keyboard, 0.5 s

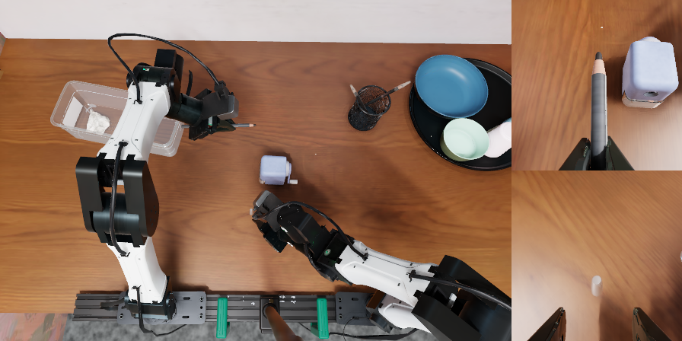R 22 838 176, -59 67 45, 62 1 79, 36. L -54 739 366, 75 67 0, 1 -2 -100, 8. Camera 895, 1 94 33, 100 -1 0

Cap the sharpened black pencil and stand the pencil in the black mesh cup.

R> a22 f13 w16 i1 j1 x1 L> x8
